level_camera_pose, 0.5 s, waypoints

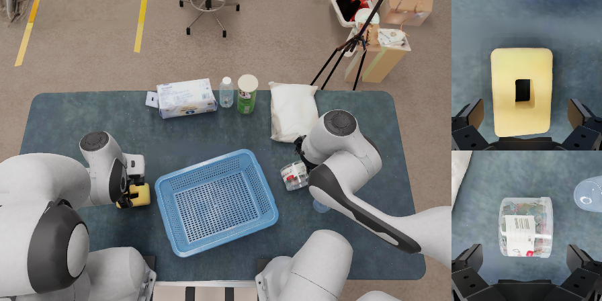R 260 967 298, 0 100 0, 32 0 -95, 85. L -304 1059 235, 2 99 -17, 14 -17 -97, 85. Camera 1120, 1 94 34, 100 -2 0
R565742325500600500532500405085 L424765309502599483514483403085

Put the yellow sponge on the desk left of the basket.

R565742324500600500532500405085 L424752308502599483514483403085
